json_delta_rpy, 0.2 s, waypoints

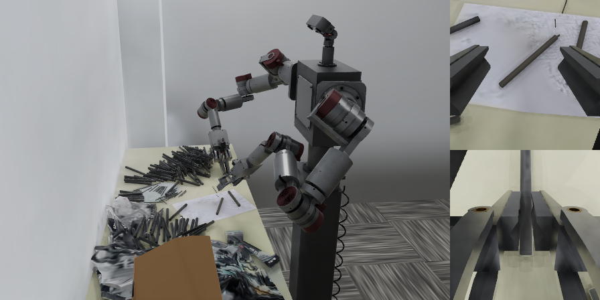R 304 -259 30, -14 65 -74, 98 22 1, 9. L 339 104 121, 37 -61 -71, -86 -52 0, 58. Camera 516 1714 856, -10 -93 -34, -99 11 0

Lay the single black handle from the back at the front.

{"right": {"position": {"x": 0.4, "y": 0.2, "z": -0.7}, "rotation": {"roll": 0.2, "pitch": 0.0, "yaw": -0.1}, "grip": 0.00}, "left": {"position": {"x": -0.3, "y": -0.1, "z": -0.2}, "rotation": {"roll": -0.1, "pitch": 0.0, "yaw": 0.0}, "grip": 0.72}}
